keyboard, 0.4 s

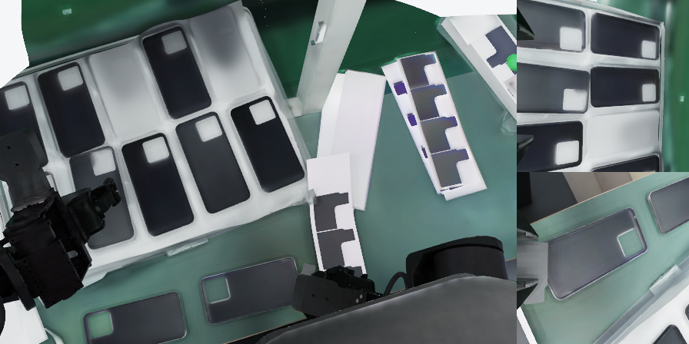R 90 813 -20, -47 88 11, 23 0 97, 38. L -265 696 124, -17 87 46, 93 0 36, 88. Camera 865, 0 97 23, 100 0 0

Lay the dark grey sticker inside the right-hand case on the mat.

R> a72 f4 s10 q18 l2 x4
